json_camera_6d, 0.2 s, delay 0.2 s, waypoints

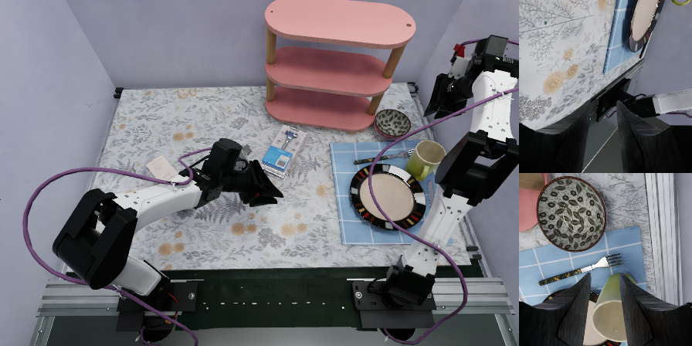R 508 -178 895, -1 2 100, 97 23 1, 29. L 43 61 818, 80 9 60, 54 -57 -63, 26. Camera 852, -2 -51 -86
{"right": {"position": [0.508, -0.178, 0.895], "rotation": [0.235, -0.972, 0.019, 0.972, 0.235, 0.011], "gripper": 0.029}, "left": {"position": [0.043, 0.061, 0.818], "rotation": [-0.280, -0.818, 0.503, 0.535, -0.567, -0.626], "gripper": 0.026}}

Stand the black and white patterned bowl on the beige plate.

{"right": {"position": [0.502, -0.185, 0.951], "rotation": [0.262, -0.964, -0.044, 0.964, 0.259, 0.053], "gripper": 0.030}, "left": {"position": [0.045, 0.058, 0.815], "rotation": [-0.280, -0.817, 0.504, 0.519, -0.571, -0.636], "gripper": 0.026}}
